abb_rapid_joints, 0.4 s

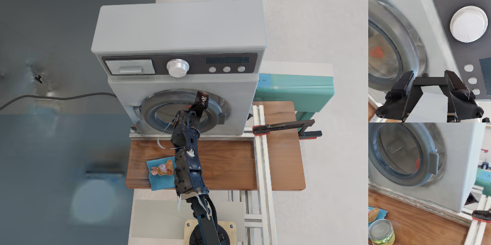R joints 19 -33 38 -48 29 -15, 295 32 365, 91 -10 -39, 33 -39 86, 45. Camera -2 0 923, 41 10 -91, 5 -99 -9
MoveAbsJ [18.6,-33.2,37.5,-48.3,29.2,-15.0], vmax, fine, tool0;
g_MoveTo 45.0;

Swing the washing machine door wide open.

MoveAbsJ [3.7,-30.8,36.4,-11.4,35.0,-65.0], vmax, fine, tool0;
g_MoveTo 44.0;
